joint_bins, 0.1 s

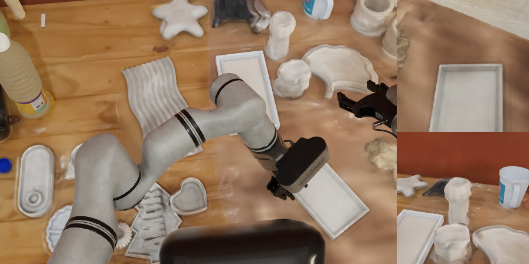R joints 3 104 -61 -115 -124 -77 159, 427 -315 122, 78 24 -57, 29 -96 -1, 63. L joints -89 -117 110 49 103 80 -95, 265 -169 51, -18 -41 -89, -57 78 -25, 29. Camera -27 60 990, 42 -5 -91, -11 -99 0

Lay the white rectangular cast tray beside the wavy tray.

128 128 128 128 128 128 128 255 118 126 126 113 125 130 141 115
